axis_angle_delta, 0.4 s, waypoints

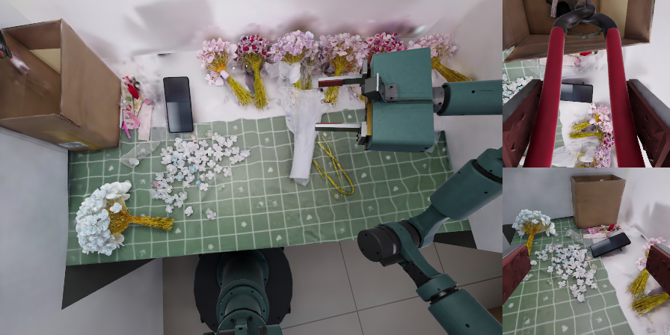R 453 -171 326, 19 92 -34, 98 -20 1, 73. L 592 349 369, 24 -4 -97, 97 2 24, 45. Camera 287 -20 661, 19 -5 -98, -8 -100 4

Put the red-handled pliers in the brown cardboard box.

right position: 0.0 0.0 0.0; gripper: 7.4
left position: 2.7 3.3 -9.4; rotation: 0.93 0.11 0.36 2.5; gripper: 4.1
